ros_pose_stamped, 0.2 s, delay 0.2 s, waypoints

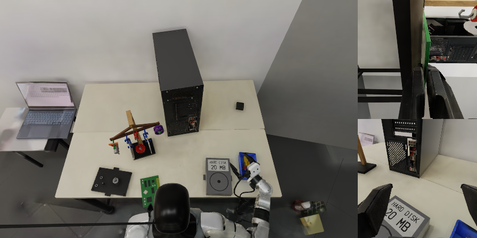R 280 -296 186, 85 52 -8, 52 -85 4, 81. L 111 137 3, 100 -4 -1, 1 1 100, 3. Camera -83 -37 1147, 53 2 -85, -1 -100 -3
right_pose: {position: {x: 0.2799, y: -0.2965, z: 0.1856}, orientation: {x: -0.703, y: -0.213, z: -0.657, w: 0.171}}
right_gripper: {position: 0.0810}
left_pose: {position: {x: 0.1109, y: 0.1369, z: 0.0027}, orientation: {x: 0.509, y: 0.495, z: 0.484, w: 0.511}}
left_gripper: {position: 0.0035}

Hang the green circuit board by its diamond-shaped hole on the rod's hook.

right_pose: {position: {x: 0.2799, y: -0.2961, z: 0.1845}, orientation: {x: -0.703, y: -0.213, z: -0.657, w: 0.171}}
right_gripper: {position: 0.0815}
left_pose: {position: {x: 0.1134, y: 0.1384, z: 0.0023}, orientation: {x: 0.508, y: 0.493, z: 0.488, w: 0.511}}
left_gripper: {position: 0.0000}
